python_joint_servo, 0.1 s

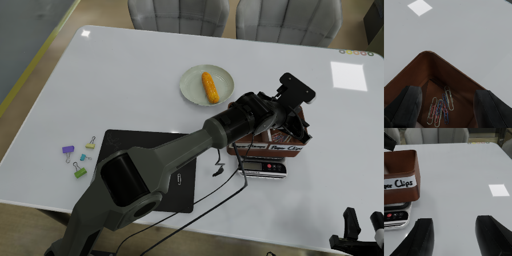R joints -1 14 -8 -9 17 10, 191 -289 177, 95 0 -32, 1 -100 3, 36. L joints -49 122 -113 -1 35 -1, 412 -144 186, 52 -54 -67, -72 -69 -1, 45. Camera 4 35 733, 52 9 -85, 18 -98 0
right.servo_j([-0.012, 0.239, -0.146, -0.155, 0.305, 0.168])
right.gripper.move(0.036)
left.servo_j([-0.861, 2.135, -1.964, -0.025, 0.614, -0.016])
left.gripper.move(0.045)

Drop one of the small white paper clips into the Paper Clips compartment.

left.servo_j([-0.861, 2.135, -1.964, -0.025, 0.613, -0.016])
left.gripper.move(0.046)
